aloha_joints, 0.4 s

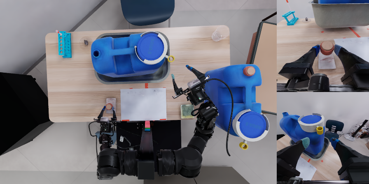R joints 28 32 6 121 54 8 -69, 369 -140 433, 84 48 -24, 50 -87 1, 63. L joints 35 -17 -5 67 -9 -14 -42, 187 238 72, 96 -10 -26, -10 -99 1, 43. Camera 304 0 1214, -2 5 -100, -3 -100 -4
[0.604, -0.299, -0.093, 1.173, -0.161, -0.244, -0.736, 0.45, 0.487, 0.558, 0.104, 2.106, 0.950, 0.144, -1.202, 0.67]

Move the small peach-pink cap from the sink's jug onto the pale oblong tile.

[0.482, -0.287, -0.047, 0.935, -0.119, -0.244, -0.863, 0.38, 0.486, 0.563, 0.100, 2.106, 0.954, 0.139, -1.195, 0.66]
